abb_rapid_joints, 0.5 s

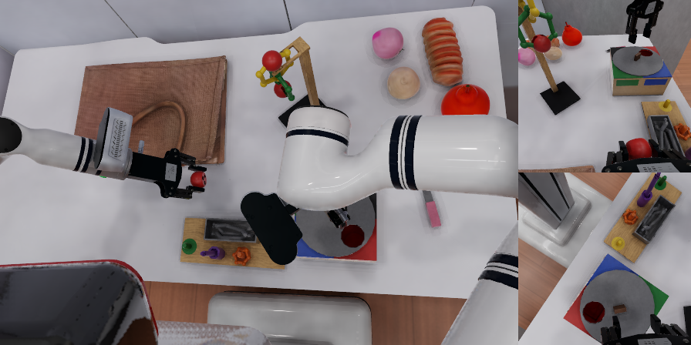R joints 65 69 -150 -111 -102 -70 137, 256 -161 157, 2 3 -100, 81 58 3, 46. L joints -31 -90 114 70 -95 -68 82, 311 87 121, -1 -67 -74, -100 1 1, 33. Camera 134 -204 831, 25 23 -94, 5 -97 -22
T_ROB_R: MoveAbsJ [65.0,69.1,-150.0,-111.2,-102.0,-70.4,136.6], vmax, fine, tool0;
T_ROB_R: g_MoveTo 45.6;
T_ROB_L: MoveAbsJ [-30.6,-90.4,114.5,70.3,-95.4,-67.8,82.1], vmax, fine, tool0;
T_ROB_L: g_MoveTo 33.2;

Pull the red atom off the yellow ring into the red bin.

T_ROB_R: MoveAbsJ [66.6,64.9,-144.1,-113.9,-100.6,-72.4,159.1], vmax, fine, tool0;
T_ROB_R: g_MoveTo 46.6;
T_ROB_L: g_MoveTo 0.0;
